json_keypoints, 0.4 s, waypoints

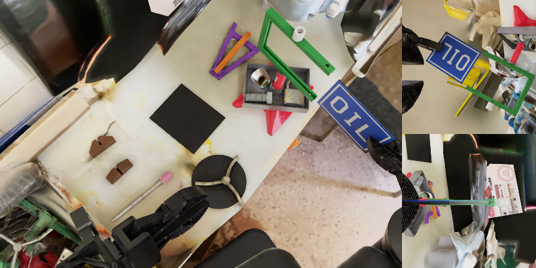R 149 -434 218, 98 9 -18, 9 -100 0, 4. L 244 -57 315, 5 -98 -17, 47 -12 87, 19. Camera 146 6 1040, 25 -18 -95, -57 -82 0
{"right": {"points": [31.1, -444.7, 239.8, 147.5, -421.7, 218.5, 149.8, -445.8, 218.5]}, "left": {"points": [238.4, 61.3, 334.9, 253.5, -59.2, 331.8, 235.4, -54.5, 298.2]}}

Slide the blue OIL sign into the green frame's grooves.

{"right": {"points": [37.1, -445.3, 240.9, 153.8, -424.2, 220.2, 155.7, -444.1, 220.2]}, "left": {"points": [238.9, 61.3, 335.8, 254.0, -59.3, 332.3, 235.4, -54.2, 297.7]}}
